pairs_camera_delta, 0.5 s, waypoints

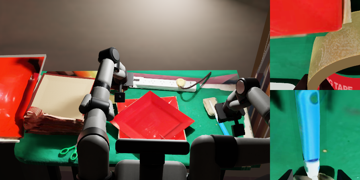R 351 117 1555, -5 50 86, -97 16 -15, 37. L -56 -2 1701, 2 49 87, -100 -2 3, 9. Camera 1227, 0 -72 -70

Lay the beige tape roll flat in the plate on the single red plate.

R: grip=+2 | L: position x=+0 y=-21 z=-25 rotation rx=+1.7 ry=+2.1 rz=+2.5 grip=-9
